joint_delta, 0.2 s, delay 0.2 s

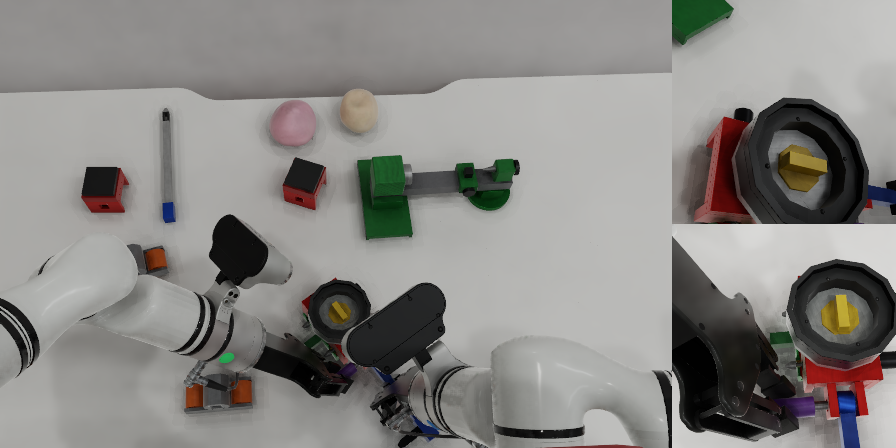R joints 40 109 -156 -93 22 65 57, 267 -38 35, 28 19 -94, 57 -82 0, 10. L joints -39 -105 137 46 71 51 -131, 282 29 34, -8 -64 -76, -72 -49 49, 20. Camera 95 37 796, 45 -2 -90, -5 -100 0

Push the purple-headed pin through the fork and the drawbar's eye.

R500500500500500500500490 L510507502514502498500499
